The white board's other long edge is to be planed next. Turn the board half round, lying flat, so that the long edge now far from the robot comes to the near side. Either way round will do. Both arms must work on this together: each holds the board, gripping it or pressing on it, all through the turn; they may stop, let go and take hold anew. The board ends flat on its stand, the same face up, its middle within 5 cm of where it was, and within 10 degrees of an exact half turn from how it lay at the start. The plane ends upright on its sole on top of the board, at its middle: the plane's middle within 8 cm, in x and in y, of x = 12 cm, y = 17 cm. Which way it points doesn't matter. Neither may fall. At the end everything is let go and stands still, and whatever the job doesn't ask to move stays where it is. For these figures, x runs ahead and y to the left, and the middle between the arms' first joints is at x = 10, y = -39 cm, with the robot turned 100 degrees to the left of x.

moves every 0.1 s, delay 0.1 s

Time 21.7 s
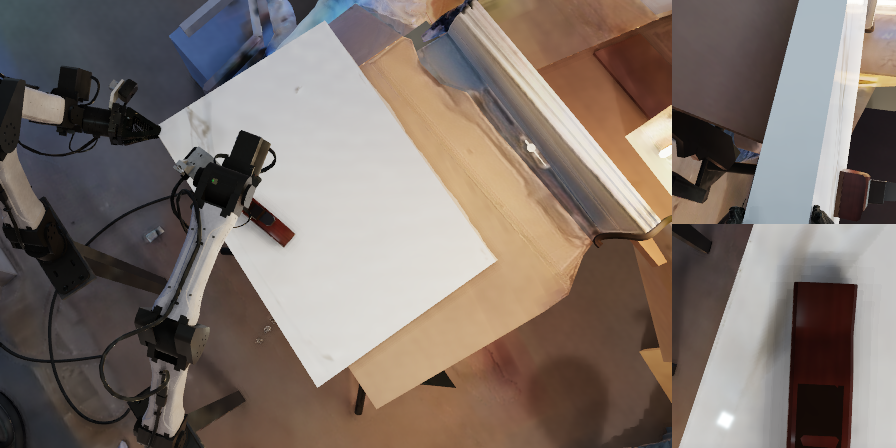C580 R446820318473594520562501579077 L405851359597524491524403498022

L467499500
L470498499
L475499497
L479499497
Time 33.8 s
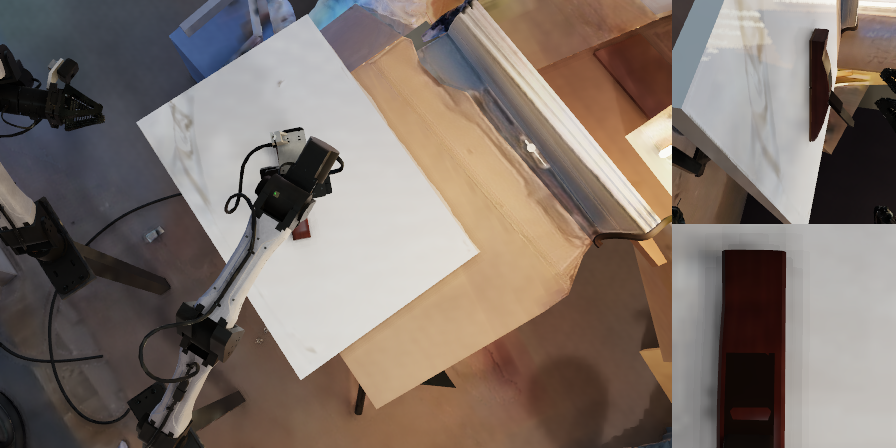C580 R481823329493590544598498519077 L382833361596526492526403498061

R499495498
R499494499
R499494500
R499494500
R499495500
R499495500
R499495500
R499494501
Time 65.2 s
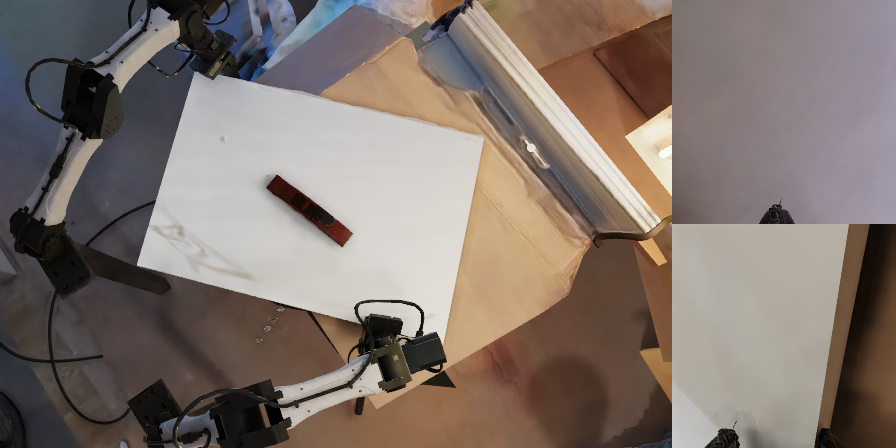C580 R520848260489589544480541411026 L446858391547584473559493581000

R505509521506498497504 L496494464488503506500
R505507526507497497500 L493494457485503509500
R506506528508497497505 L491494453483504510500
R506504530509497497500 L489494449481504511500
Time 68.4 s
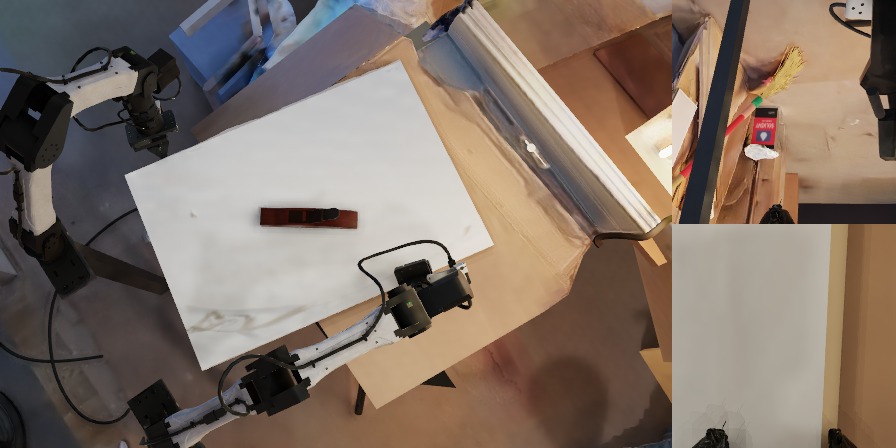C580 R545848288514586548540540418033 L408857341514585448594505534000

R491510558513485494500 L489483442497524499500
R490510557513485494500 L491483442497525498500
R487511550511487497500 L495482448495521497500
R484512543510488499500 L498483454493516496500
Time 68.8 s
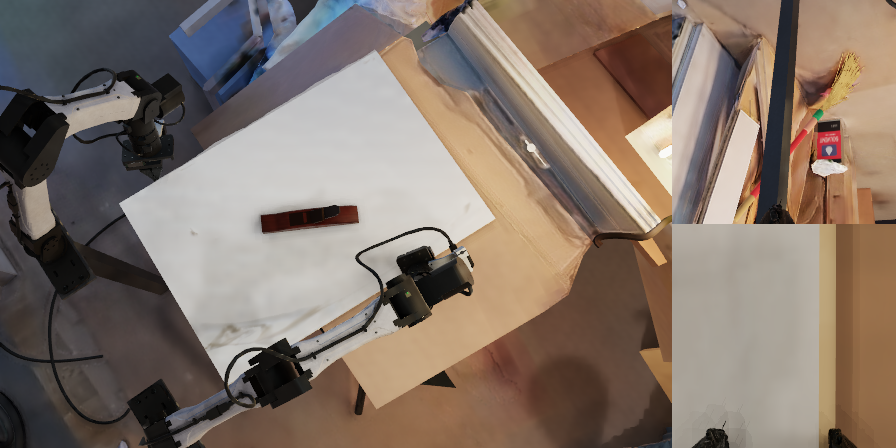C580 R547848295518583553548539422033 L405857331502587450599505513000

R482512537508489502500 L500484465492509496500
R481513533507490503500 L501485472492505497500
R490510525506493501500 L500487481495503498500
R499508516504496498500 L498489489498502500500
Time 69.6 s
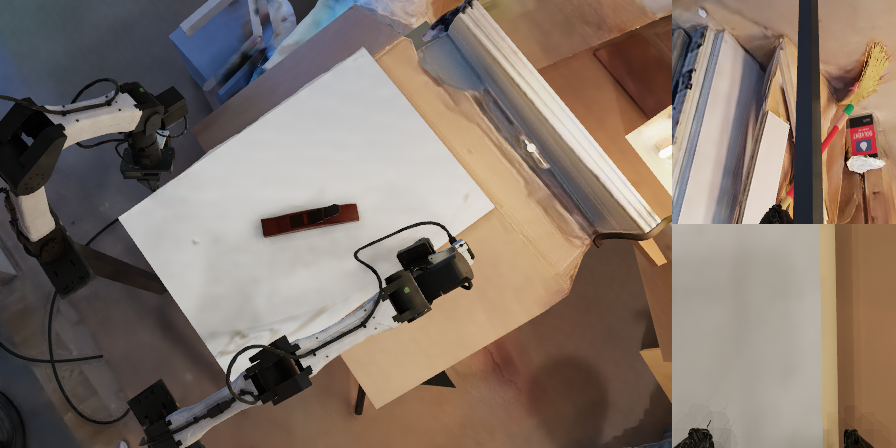C580 R548846298520581555553539424042 L405856326499587450600503503000

R518498493503501495500 L489472507
R517501490502501496500 L488467509
R515502493502501496500 L490471507
R513489496504500495500 L488466503501502503500
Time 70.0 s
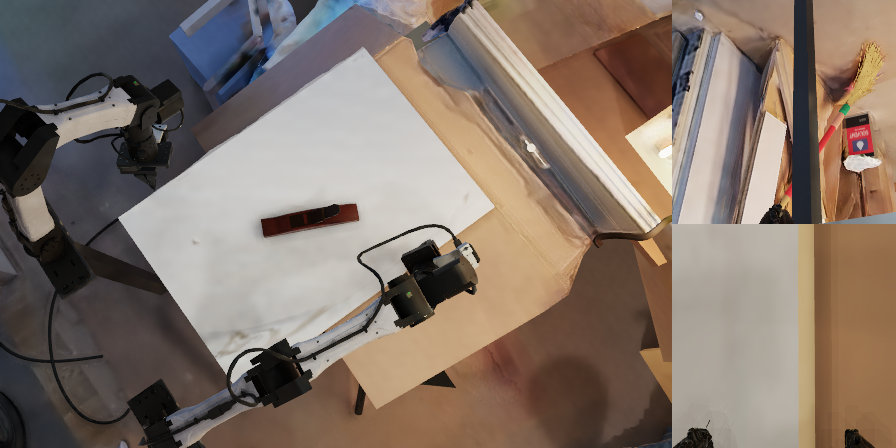C580 R551845295522580556553538424042 L405851329501588452600500503000

R511476498505499494500 L487459500500502504500
R510476500505499494500 L488463500500502503500
R510477500505499494500 L489471499500502503500
R510476502505499494500 L488482496499502504500
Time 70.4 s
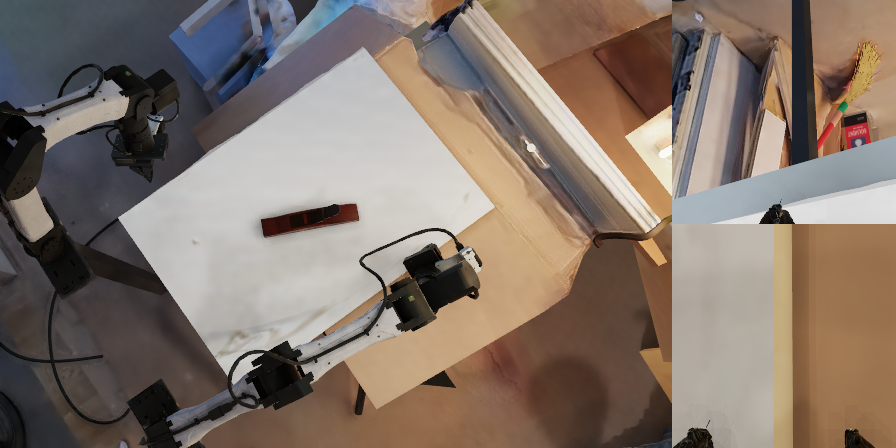C580 R551845294522580555553538424042 L405845331501588452600500503000

R509476503505499494500 L488486495499501504500
R509477504505499494500 L490487497500501504500
R509481503505499494500 L491488498501501503500
R508482503505499494500 L493489499
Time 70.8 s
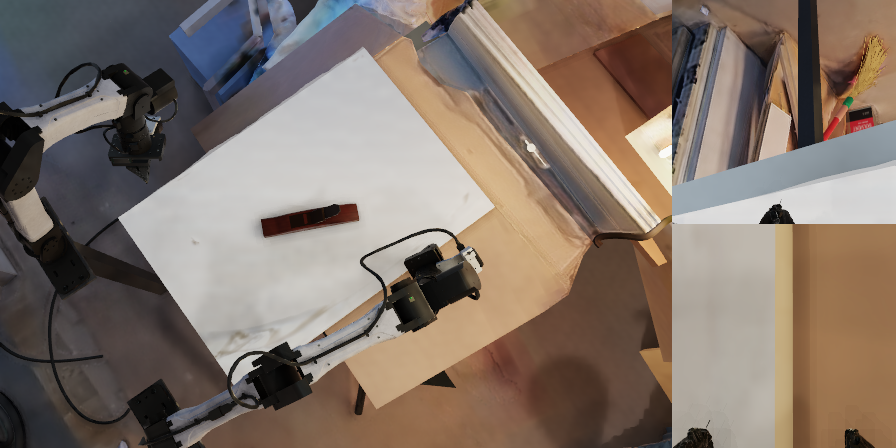C580 R552844294523580556553538424042 L403843329499587451600502502000

R508482503504499495500 L495492499
R507485503504500495500 L497495500
R504492503502500497500
R502498503
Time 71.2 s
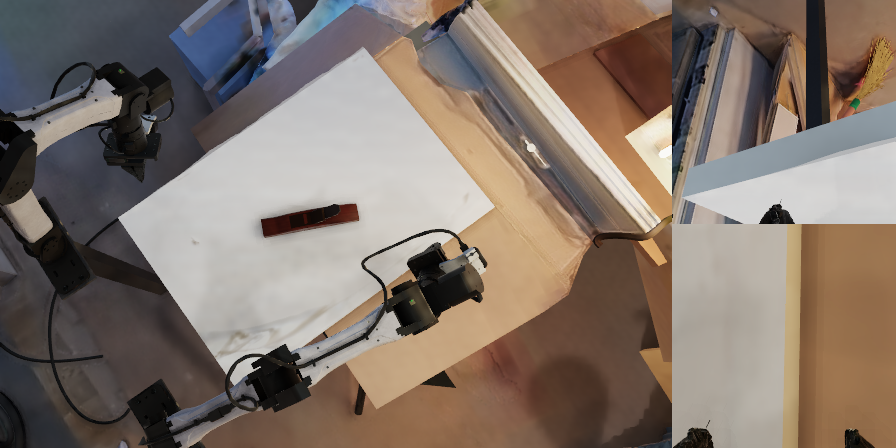C580 R554839294526577559555538426042 L401841329498588452600503501000

R500503501
R499506500
R499506501
R499506501
R499505500
R499506500
R499505500
R499505500
R500505499
R497506497499499501500 L501502500500503497500
R494506496498498502500 L501502500501505495500
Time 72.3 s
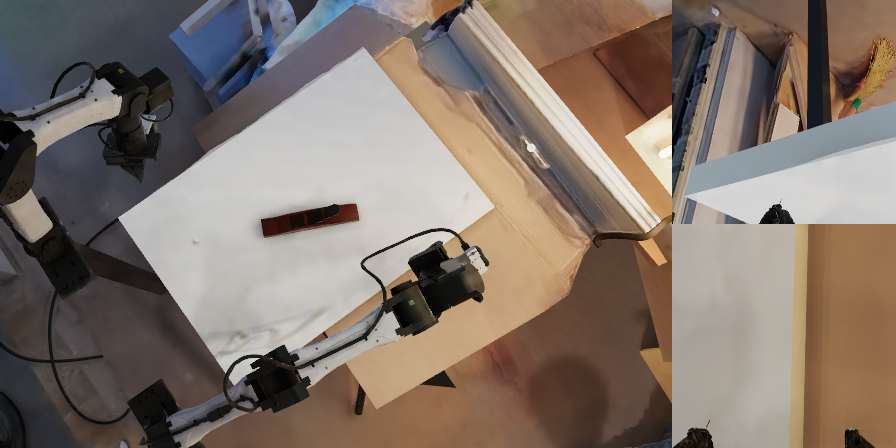C580 R554838295527576559556538426042 L401840329498588452600503501000

R488508493497495503500 L502503500502510490500
R483505491497493503500 L502504500503514485500
R477505488497491504500 L503505500504517482500
R476498486497490504500 L504506499505518481500
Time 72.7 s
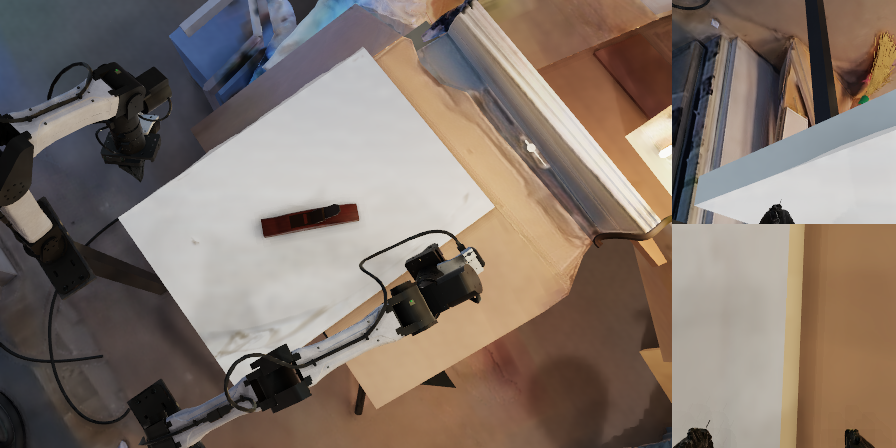C580 R550844293521579557557538427042 L401840330500589454599494489000

R478489486499489502500 L506507500505519479500
R476486485499489502500 L508507499505519479500
R471490484499489504500 L509506500506519478500
R469493484498489505500 L510506500506520478500
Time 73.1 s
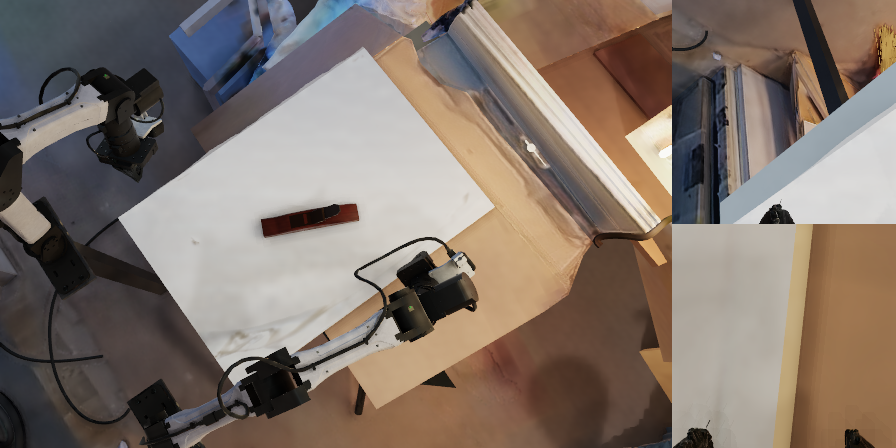C580 R546843290516580558562538431042 L400841329505590457594482473000

R467495485498489505500 L510505500507520478500
R466495484499489506500 L511505501507520478500
R465495484499489506500 L511505500507520478500
R467493484500489506500 L511505501508520478500
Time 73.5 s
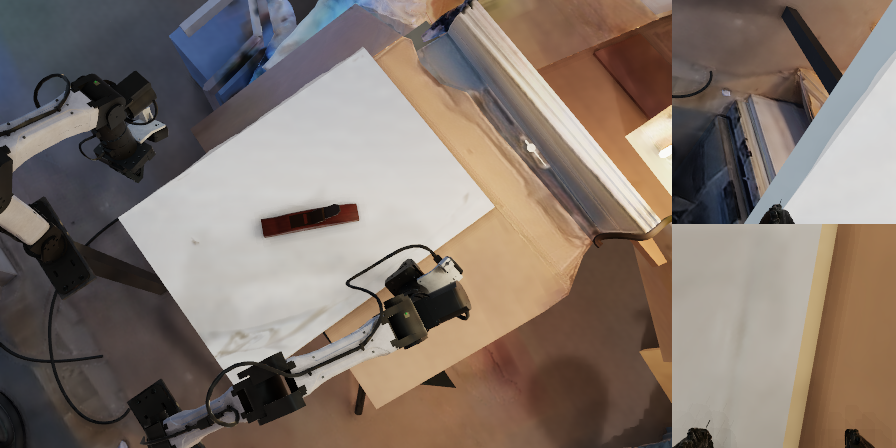C580 R538844285507581558567539437042 L400842329513592462582469451000

R467493485500489506500 L512505501509520478500
R467494485500490506500 L512505501509521478500
R470497488500492506500 L513504501510521478500
R474499490500494505500 L512504502510521478500
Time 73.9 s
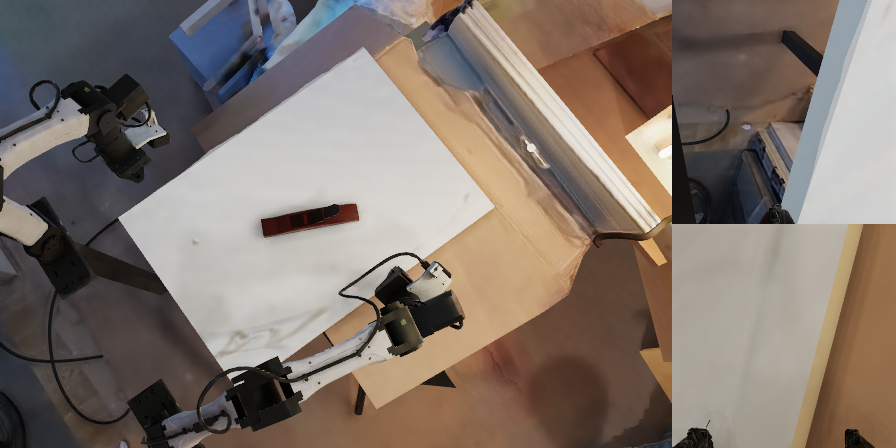C580 R532844282500582558571541442042 L401842329520592466565462434000

R480501493501495504500 L512504501511521479500
R484503495501496504500 L513503502511521479500
R488503497501497503500 L514512501509516482500
R491503498 L514521502507512485500
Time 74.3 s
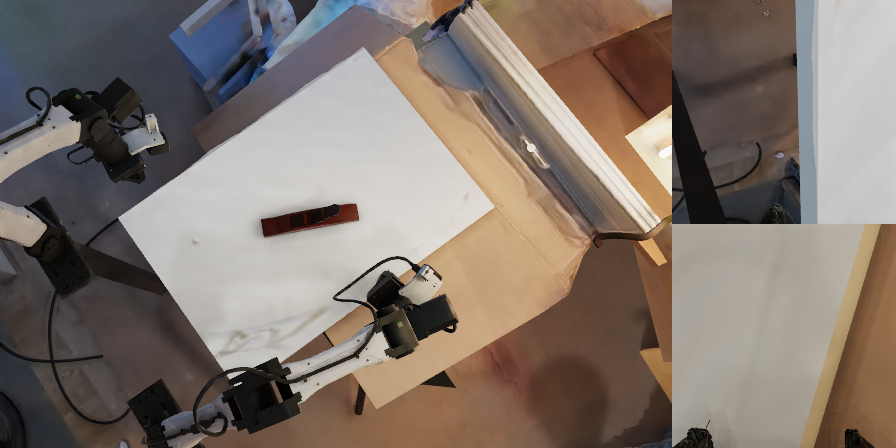C580 R529846281496582557571542444042 L401843329525592470548461421000

R491506498 L513528501504507489500
R492507499 L513530501503504491500
R493508500 L514528500502502492500
R493509501 L515524498501501493500
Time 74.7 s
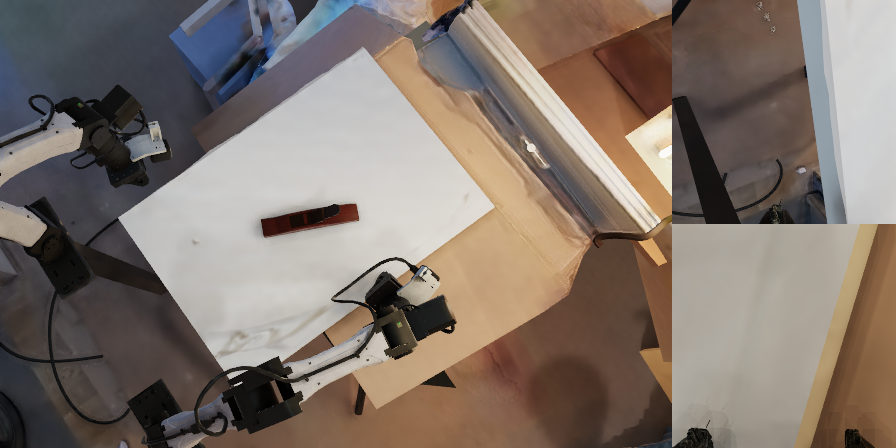C580 R528849280496582557571542444042 L401851329528592471540462417000

R492509502502499501493 L517516496501501493500
R491509502501499502493 L518511494500501493500
R488511502501499503486 L518509488498501494500
R487514502499499504489 L517509485497500494500
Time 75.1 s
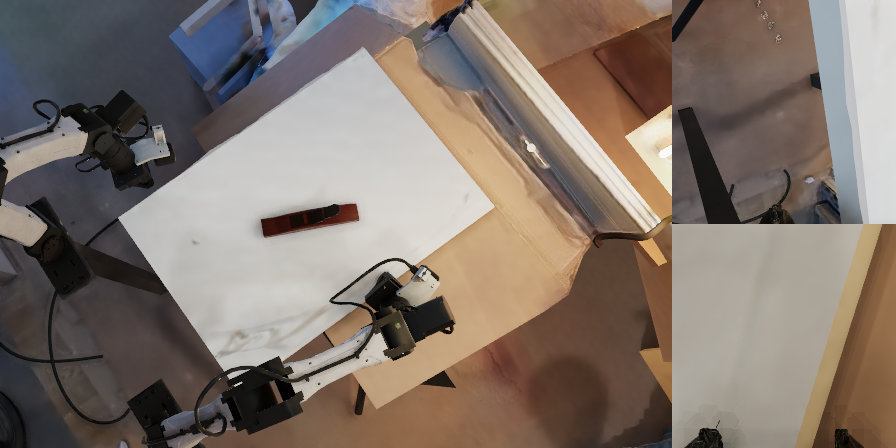C580 R528849282496580560572543446032 L403853328530592473538463415000

R481512505499498506494 L516505481493500494500
R475511508499496509500 L515501478491500493500
R468509512500495511500 L515497477489500492500
R461506517501494513500 L514496474488501492500
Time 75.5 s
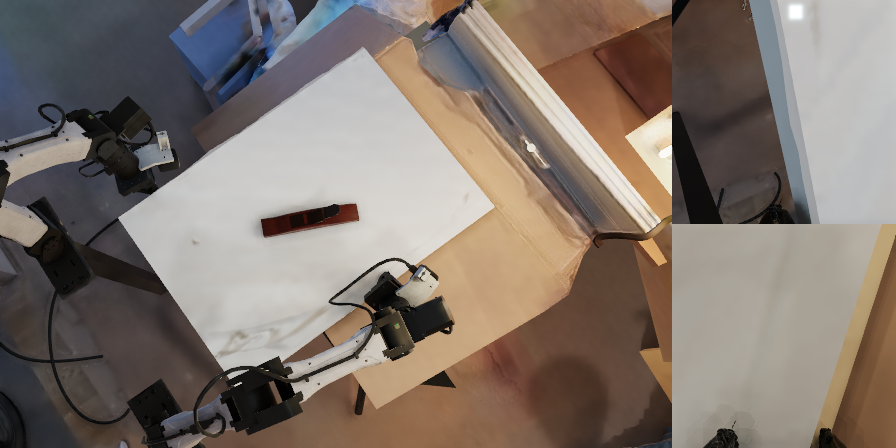C580 R528849282496579561572544447027 L405854325531590471537460416000

R457505519501493514505 L513495473487501492500
R455504521502493515505 L513494471486502491500
R455503522503492515500 L514493467486504489500
R455504523504491516500 L515492463487507487500
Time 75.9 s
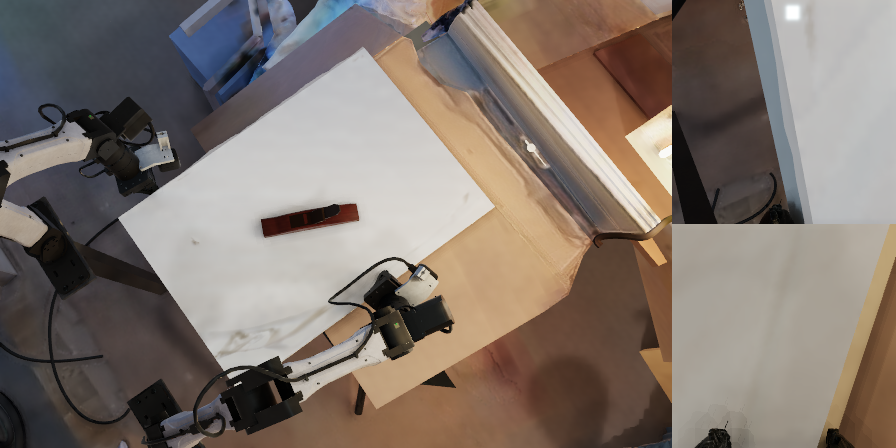C580 R528849282496579561572545447031 L405854325531590470537460416000

R456503525504490515500 L515492459488511484500
R457503527505489515500 L515492454488515482500
R459503529506488515500 L515492450489520480500
R460504532507486514500 L516492447489522479500
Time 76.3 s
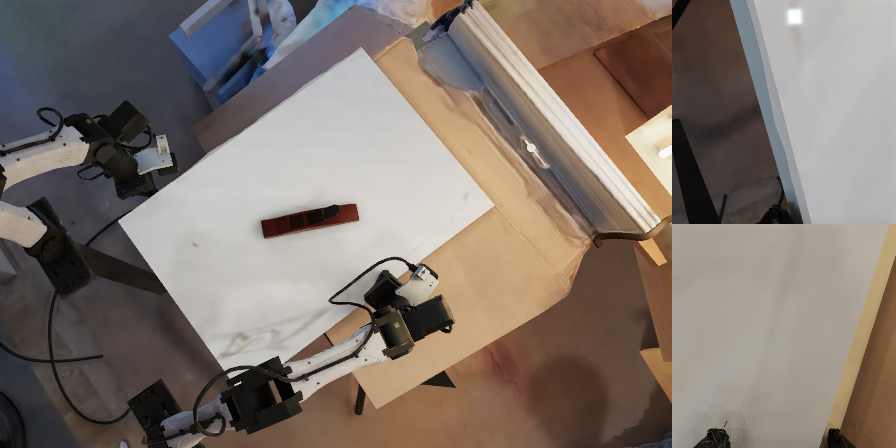C580 R528848283496579561572544447032 L405854323532590471531460414000

R461505534508485514500 L518492445490526477500
R460506534508485514500 L520491444491528475500
R459507531508486515500 L522490448491526475500
R457509528507487516500 L523489453491523476500
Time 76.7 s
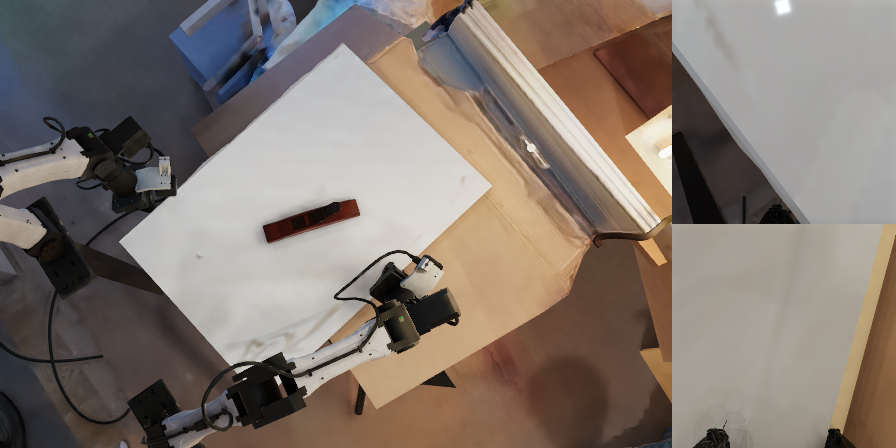C580 R531847287496577564578542454032 L404855313531588464507460409000

R456510527506487517500 L525487458491521476500
R456510528506487517500 L526486461492519476500
R457511530506487516500 L528486456492522475500
R458512532506487515500 L531486453492525473500
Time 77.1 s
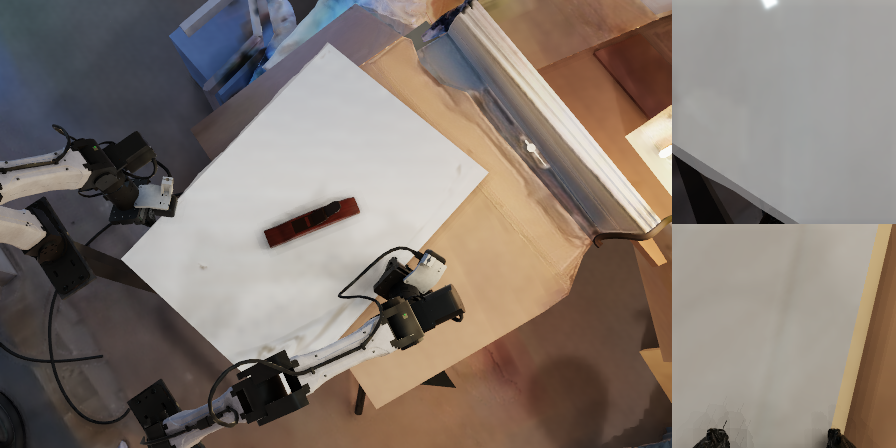C580 R533847290496575566580542457032 L405855307529587460491461408000

R459514533506487515500 L535485451492526473500
R459515533506487515500 L538483452491525472500
R458516533506487515500 L542481453491523472500
R458517532505488515500 L545479455491521472500
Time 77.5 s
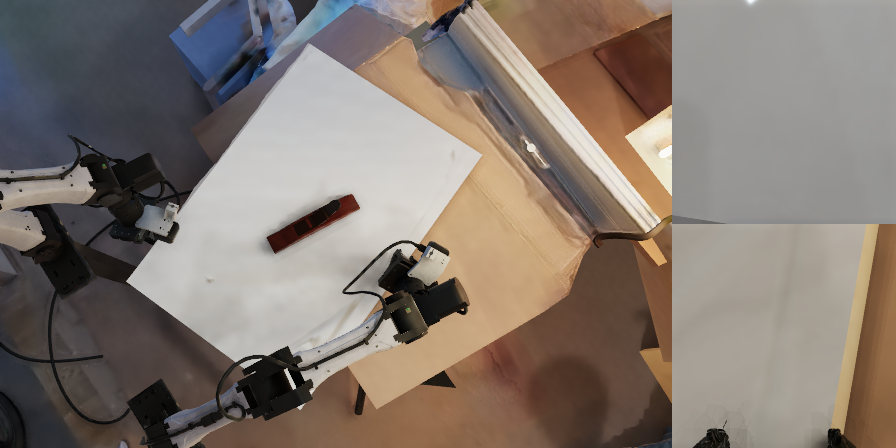C580 R535846294496572569584540462032 L406856297524586454468463413000

R457518533505488516505 L548479455490520472500
R457519533504488516505 L550479456490519472500
R457520532504489516500 L552480457490516474500
R457521530503490516500 L554479457490515475500
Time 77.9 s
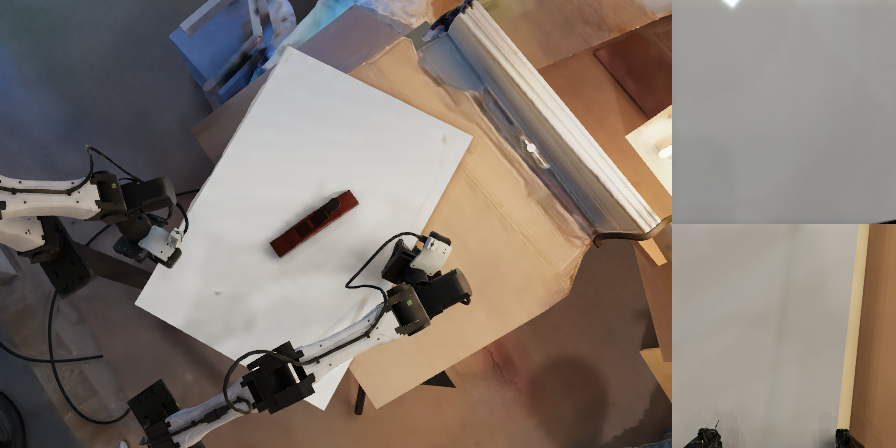C580 R537846300496569572587538468037 L409856286519584449448464422000

R457522528503490516500 L555479459490512476500
R457523528502491516500 L558478461491510475500
R456523527502491517500 L560477464491508475500
R456524526501492517500 L561477465491506476500
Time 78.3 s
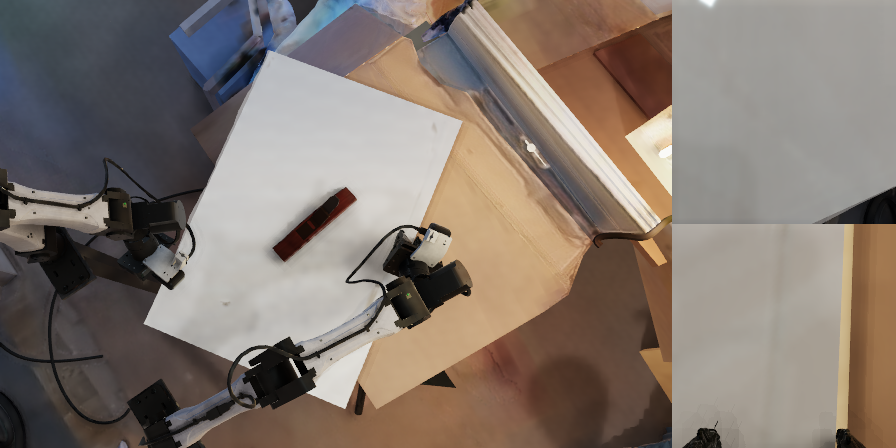C580 R537846304497567575589536471037 L411856277513583445440463429000

R456525525501492518500 L563477467492504477500
R456526524500493519500 L564477467492503477500
R454527521499493520500 L563478470493502477500
R453528517498494522500 L561479474493501478500
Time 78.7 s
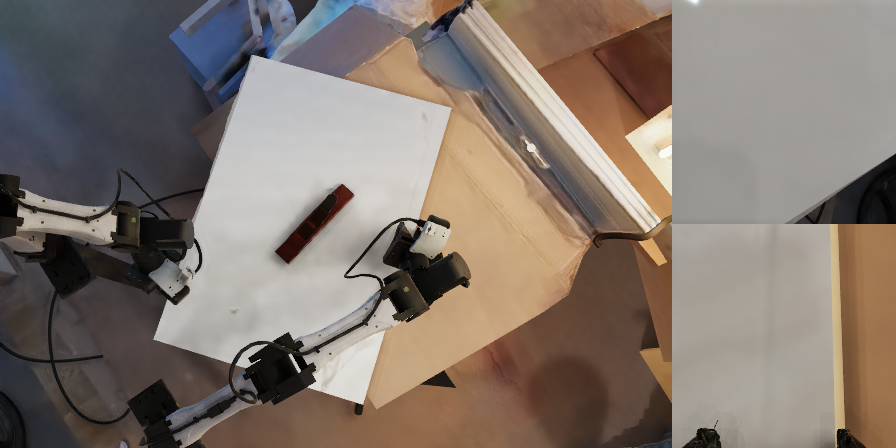C580 R538845309498564577590534474038 L414856270509582444438460432000

R453528512497494522500 L558480480493500477500
R453528510497494523500 L556480484493499476500
R467524504497496517500 L542486487494499482500
R482520500497499512500 L529491488494500488500
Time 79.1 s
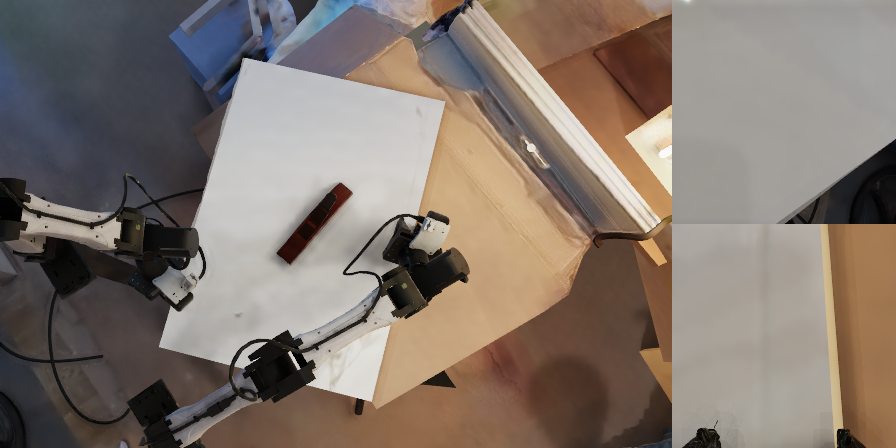C580 R538845310498564577590534474038 L415856268508582443439459432000

R483520499497499511500 L528491488494500488500
R496515495498501506509 L517493489494501492500
R509511491498502502509 L506495490494501496500
R513510490499503501505 L502495490494501498500
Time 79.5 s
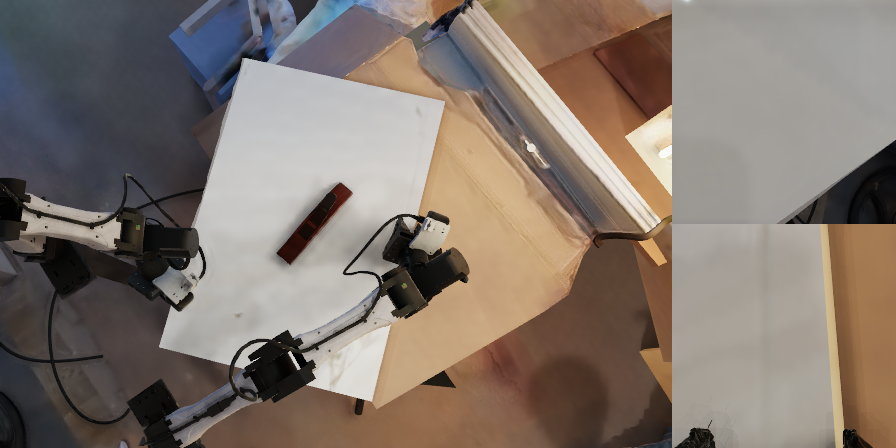C580 R538845310498564577590534474043 L415856268508582443439459432000

R514507491500502499500 L499484491494501498500
R511510489499502500500 L496475492494500497500
R510510491500501500500 L494469492494500497500
R508509495 L495472492494501498500
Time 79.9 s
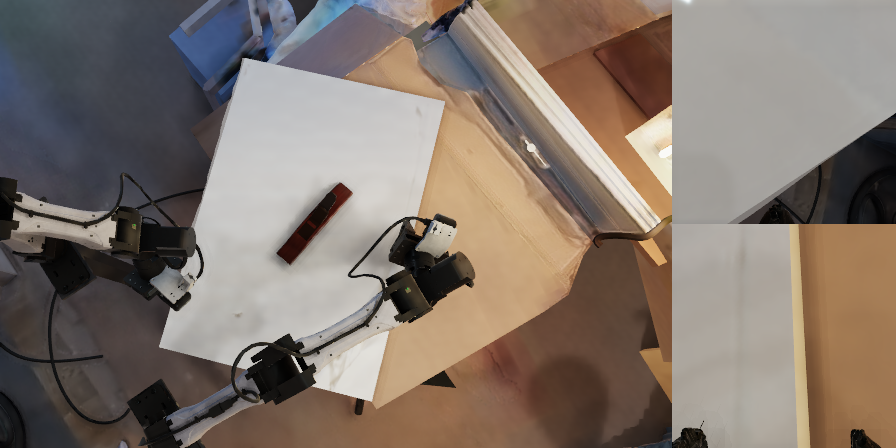C580 R542842308502562578591532472046 L414851268511581443438460432000

R507498497502500498500 L494469492494501500500
R505490497503499497500 L494464492494501501500
R502495496 L497469492494501500500
R501496497 L498479492494501500500
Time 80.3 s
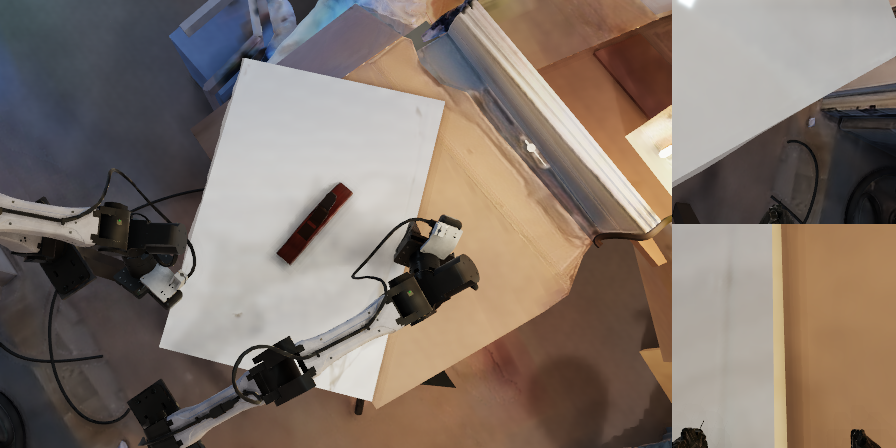C580 R544840308505560579591529472046 L412842268511581443438461432000

R499496497 L497492492495501501500
R498496498 L498496492495501500500
R498496499 L501495492495501499500
R498495499 L502495492495501498500
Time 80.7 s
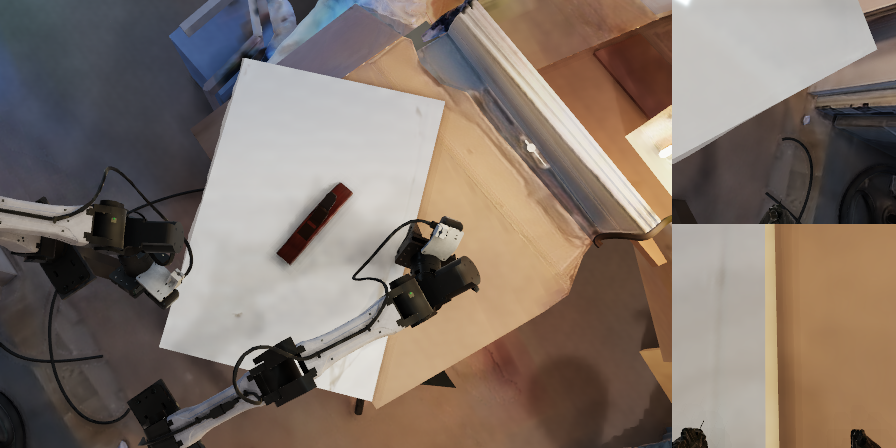C580 R545840308505560579591530472046 L411842268509581442439459432000

R499494499 L502495493495501498500
R499494499 L503496495496500498500
R500492499 L503498496
R500492500 L503499498
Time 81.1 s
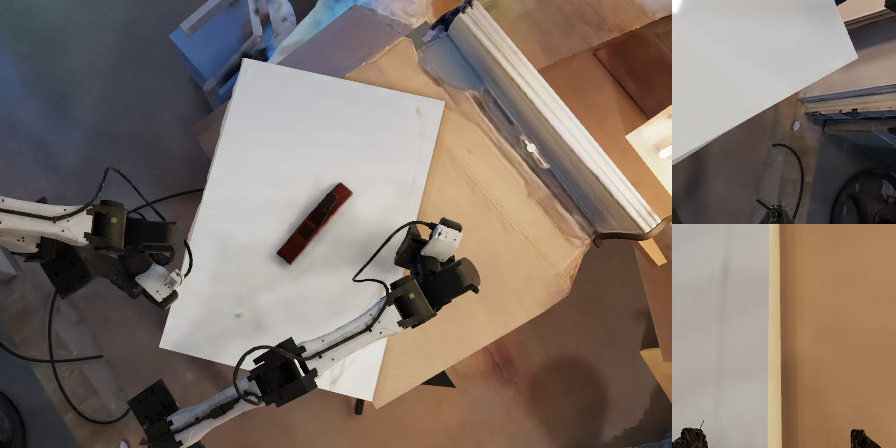C580 R544841307504560580592530473046 L411840267509579439439456434000

R500494501 L502500499
R500497500 L502501500
L502501500
R500503500 L500502501
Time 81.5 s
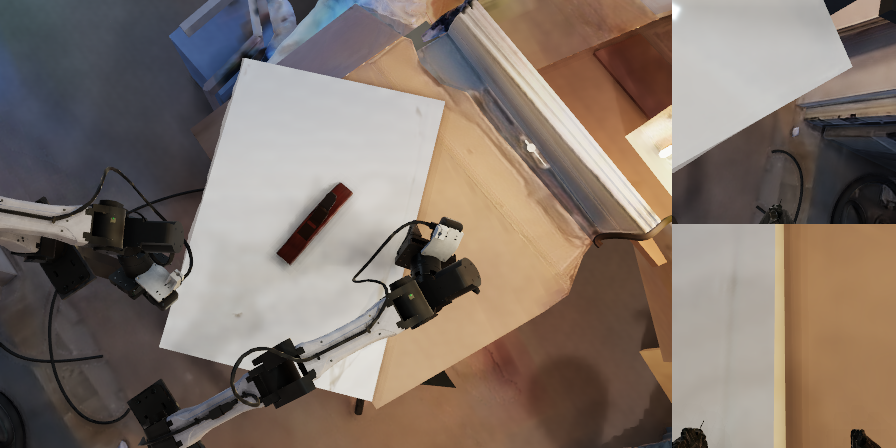C580 R544838307504559581592529474046 L412840266510578439438457435000

R500503500 L499502501
R500502500 L499502501
R500502500 L498502500
R500502500
